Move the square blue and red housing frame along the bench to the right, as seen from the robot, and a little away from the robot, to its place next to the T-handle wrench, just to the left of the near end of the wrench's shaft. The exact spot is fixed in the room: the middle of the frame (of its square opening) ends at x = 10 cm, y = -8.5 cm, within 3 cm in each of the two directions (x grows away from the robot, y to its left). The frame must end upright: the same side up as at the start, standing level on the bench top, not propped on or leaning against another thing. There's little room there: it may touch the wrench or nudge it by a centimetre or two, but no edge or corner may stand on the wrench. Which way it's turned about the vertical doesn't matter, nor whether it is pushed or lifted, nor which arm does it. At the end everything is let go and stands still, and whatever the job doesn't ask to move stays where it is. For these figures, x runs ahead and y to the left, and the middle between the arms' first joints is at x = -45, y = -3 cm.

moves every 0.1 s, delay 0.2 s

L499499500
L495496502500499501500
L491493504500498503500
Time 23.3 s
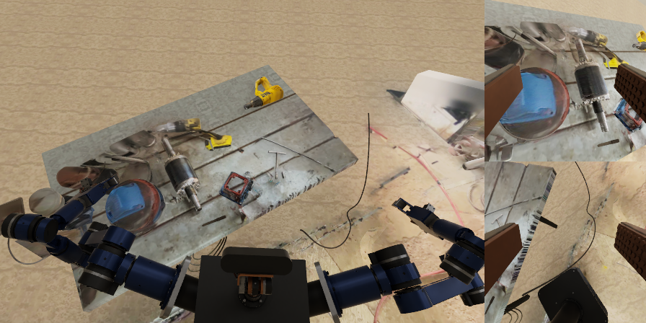C558 R640737342504582557576534444075 L381738370503565576590466526076

L487490506500498505500
L485486509500498506500
L483482511500498508500
L483479513500498509500
L485476516499498510500
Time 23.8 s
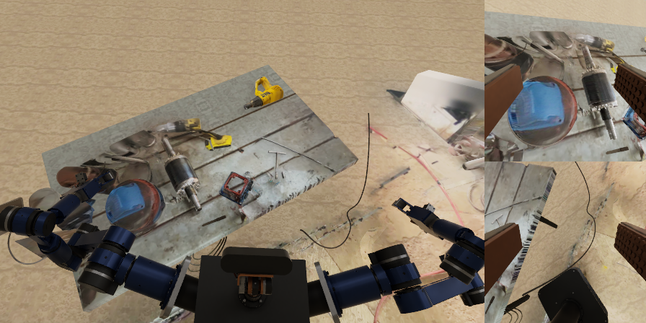C558 R640737342504582557576534444075 L375732374494564576593475528076

L489474520499499511500
L494473524499501512500
L500474529498502513500
L507476534497503513500
L516481539497504513500
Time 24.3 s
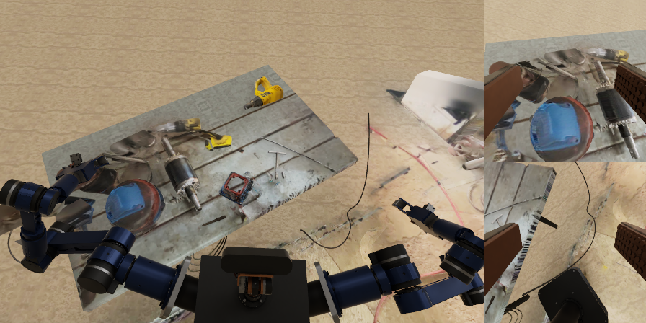C558 R640737342504582557576534444075 L371720385483563576596491528076

L525487543497505513500
L534496546495507512500
L543506548494509511500
L551517549493510510500
L558529547492511509500
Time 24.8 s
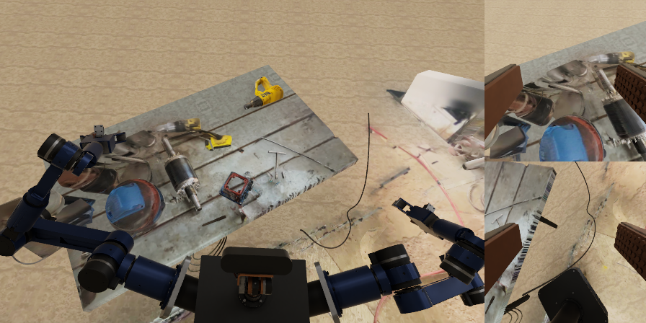C558 R640737342504582557576534444075 L385713406477562575597514518076

L564542544492512508500
L569554538491512506500
L571565530489513504500
L572573521489513503500
L571578511489512502500
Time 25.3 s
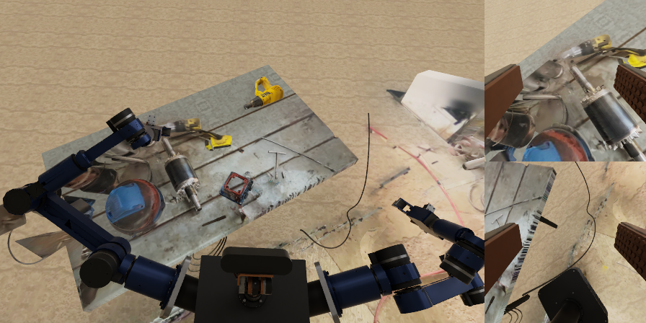C558 R640737342504582557576534444075 L423737429485571568595528491076

L570581501488511501500
L567582493488510499500
L563579485489510498500
L557574478490509498500
L551567475490507498500
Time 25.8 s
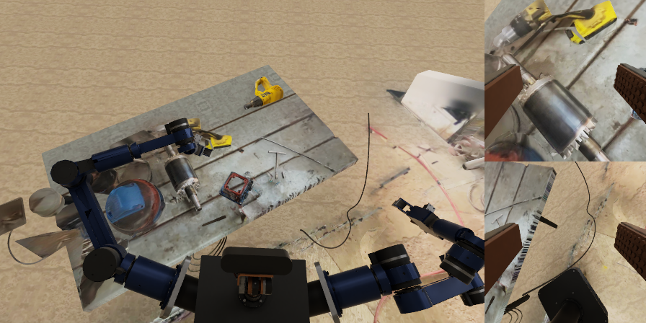C558 R640737342504582557576534444075 L456775428496583555592525469076

L544559473491506497500
L537549474493505497500
L529538478494504498500
L520526484496503499500
L511514491498502499500
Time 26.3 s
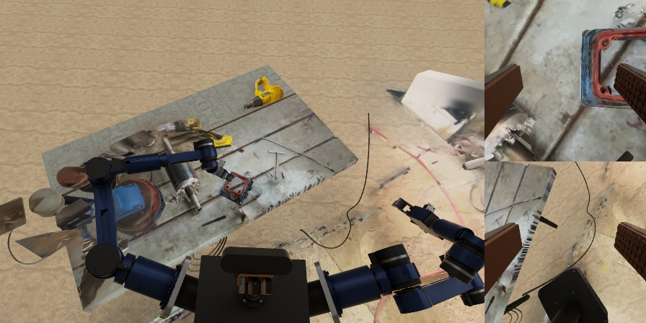C558 R640737342504582557576534444075 L481808413506592540588514455076

L504504497
hold
L500499502
L500499503
L499499503
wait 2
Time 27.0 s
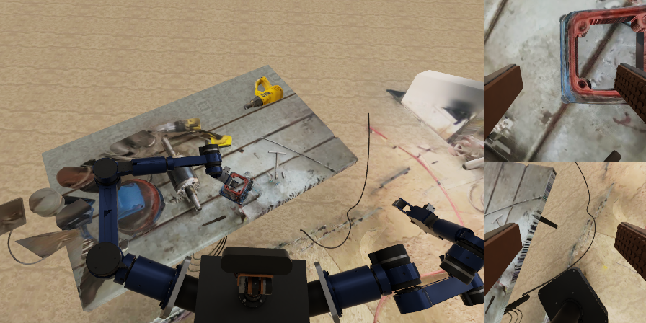C558 R640737342504582557576534444075 L484812410508592538587512453076

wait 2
L502505502
L504510503
L503512504500499501495
L502512504500498501495
L502512504499499500494
L502512504499500500488
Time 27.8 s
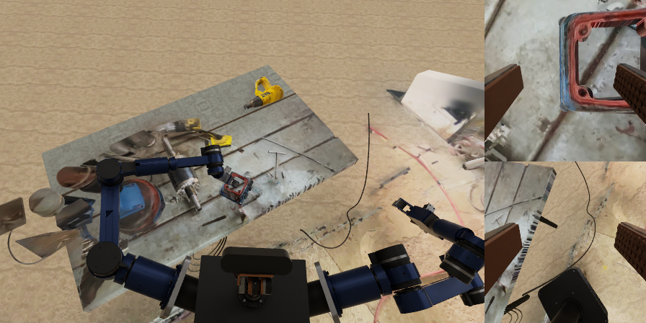C558 R640737342504582557576534444075 L485816412507592538588513454073

L501508503500499500488
L501507502500500500488
L501508503500500500488
L500508503500500500489
L500507502500500500488
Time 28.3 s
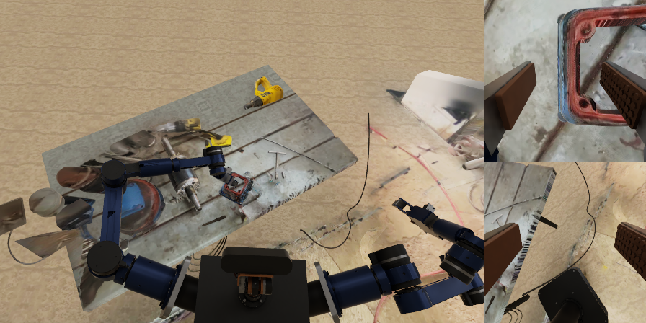C558 R640737342504582557576534444075 L485820414506592538588513454053

L500507502500500500491
L501506502500500500493
L500503501500500500488
L500501500500500500488
L500501500500500500488
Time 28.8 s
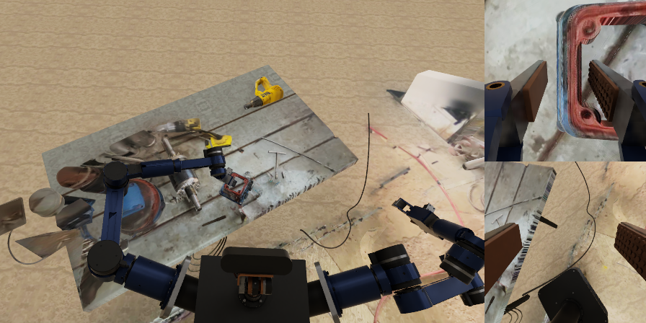C558 R640737342504582557576534444075 L486823415506592538588512454036

L500500500500500500488
L500500500500500500488
L500500500500500500489
L500500500500499500490
L500500500500499500494
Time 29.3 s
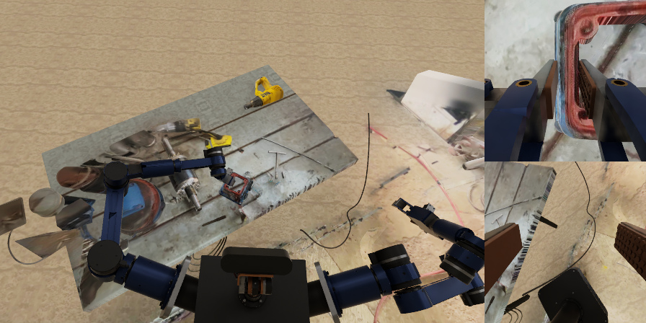C558 R640737342504582557576534444075 L486823415507592538588512454019

L500500500500500500494
L500497500500500500494
L500493500500500500504
L500489500
L500486501
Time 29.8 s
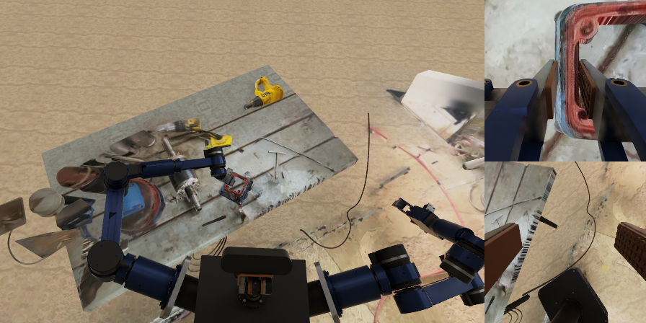C558 R640737342504582557576534444075 L485823415506593537588513454018

L500486501
L500492501
L500497501
hold
hold
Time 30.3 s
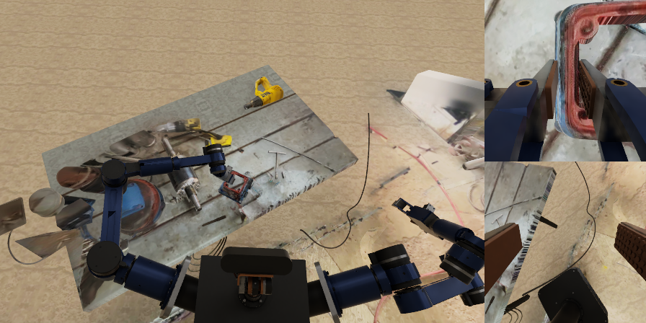C558 R640737342504582557576534444075 L486818415506593537588512454018

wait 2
L505497502500497500500
L510494504500494500500
L511494504500495500500
L512496504500495500500
L513496504500494499500
L512496504500494499500
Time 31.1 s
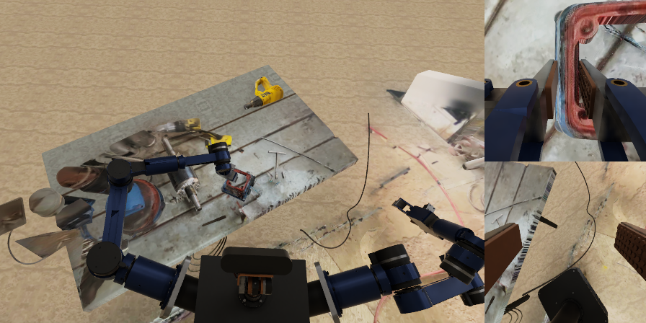C558 R640737342504582557576534444075 L489816416503593537592513462018

L512498504500494500500
L514498505500494500500
L512498504500495500500
L512499504500495500500
L514500505500494500500
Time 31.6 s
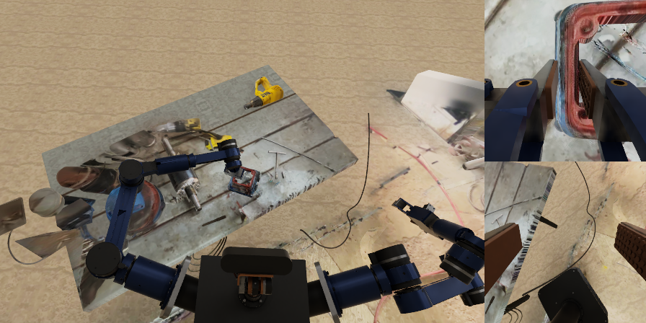C558 R640737342504582557576534444075 L495815418500593538595512471018

L513499504500494500500
L513500504500494500500
L513501505500494500500
L512501504500495500500
L512501504500495500500
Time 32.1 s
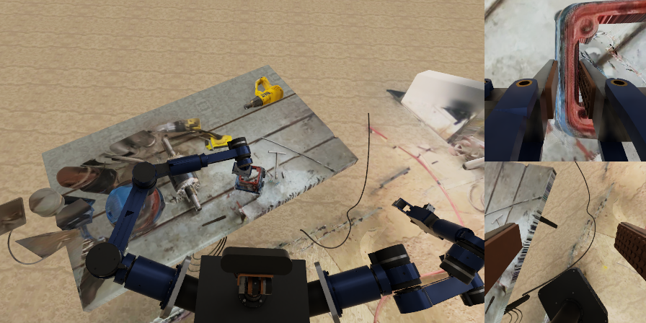C558 R640737342504582557576534444075 L502815420495593537598512482018

L513502504500494500500
L512503504500494500500
L512506503500496500500
L512508503500497500500
L509508502500497500500
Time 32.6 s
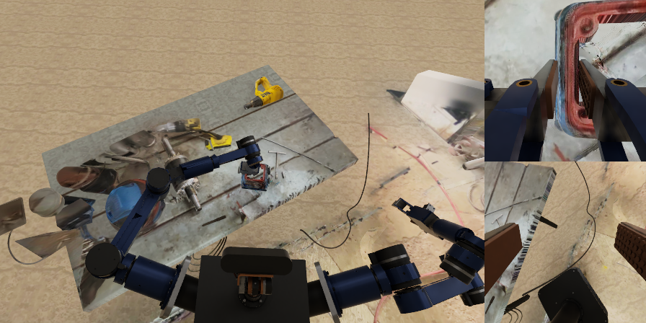C558 R640737342504582557576534444075 L509816423491593537599513492018

L506509501
L504510501
L501508500
L500506499
L500505500
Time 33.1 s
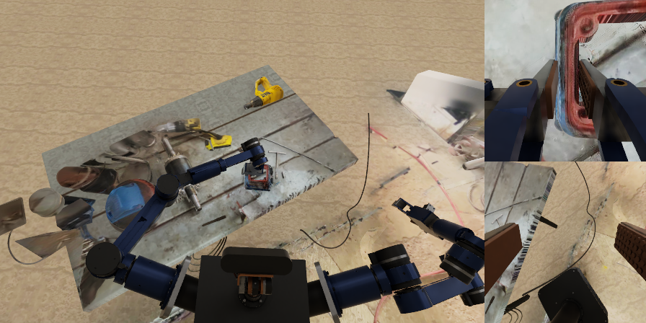C558 R640737342504582557576534444075 L512820423490593536599513495018

L500504500
L500503500
L500503500
L500501500500500500522
L500500500500500500522
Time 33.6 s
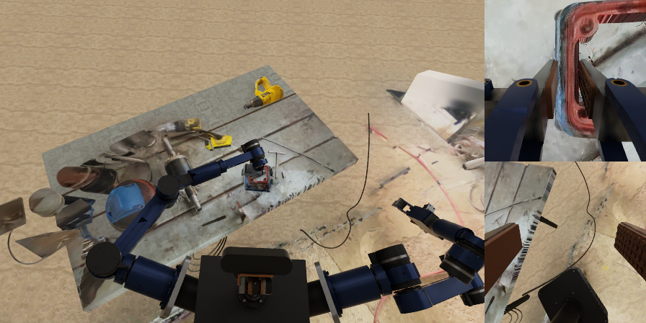C558 R640737342504582557576534444075 L512822423490593536599513495018

L500500500500500500516
hold
hold
hold
hold
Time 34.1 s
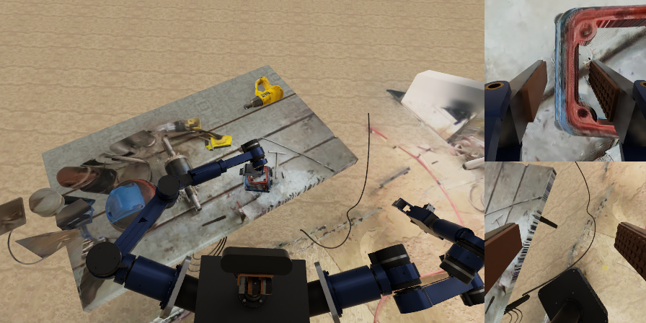C558 R640737342504582557576534444075 L512822423490593536599512495039

L501495498500500500516
L501489496500500500516
L501487495500500500511
L502487495501501500522
L502486495501501500521
L501486495500500500515
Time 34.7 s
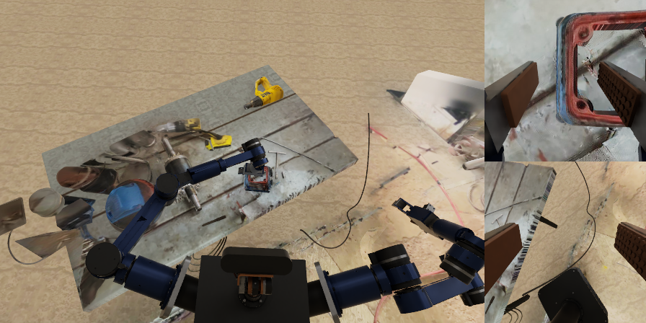C558 R640737342504582557576534444075 L512817422491592537599512494060

L501487496
L502487495
L502486495
L501488496
L501494498
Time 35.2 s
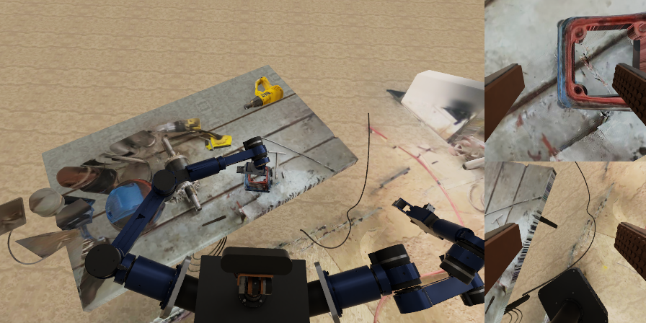C558 R640737342504582557576534444075 L513811419490592537599513494074

hold
hold
hold
hold
hold
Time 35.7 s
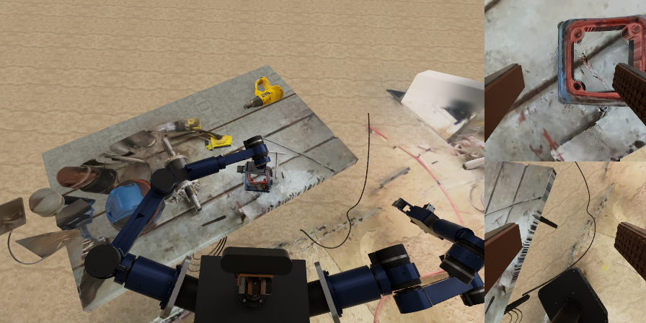C558 R640737342504582557576534444075 L513809419491592538599512494074

hold
hold
hold
hold
hold
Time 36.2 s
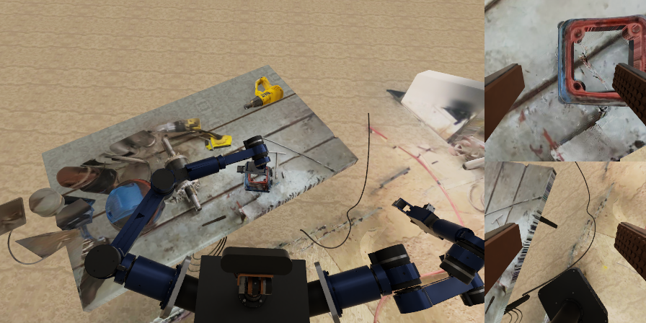C558 R640737342504582557576534444075 L513809419491592538599512494074

hold
hold
hold
hold
hold
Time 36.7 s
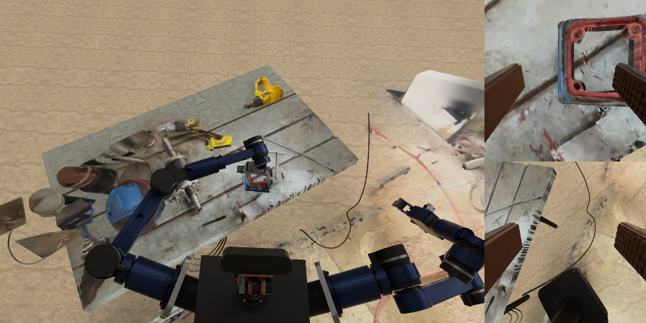C558 R640737342504582557576534444075 L513809419491592538599512494074

done
